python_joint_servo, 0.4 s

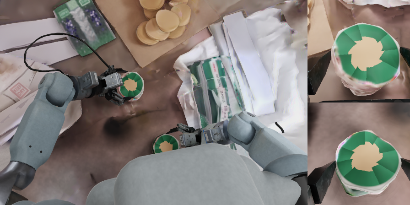R joints -81 56 -1 86 -14 13 -46, 154 -41 49, 0 77 -64, 100 0 0, 88. L joints 49 -56 10 -77 1 4 54, 385 49 108, 6 -71 -70, -100 -8 0, 90. Camera 94 25 1429, 16 -3 -99, -20 -98 0
right.servo_j([-1.407, 0.973, -0.022, 1.503, -0.246, 0.223, -0.798])
right.gripper.move(0.088)
left.servo_j([0.861, -0.974, 0.168, -1.338, 0.022, 0.067, 0.945])
left.gripper.move(0.090)

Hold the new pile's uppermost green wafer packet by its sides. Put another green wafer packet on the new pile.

right.servo_j([-1.408, 0.973, -0.021, 1.504, -0.246, 0.222, -0.796])
right.gripper.move(0.081)
left.servo_j([0.875, -0.950, 0.157, -1.399, 0.009, 0.104, 0.952])
left.gripper.move(0.082)
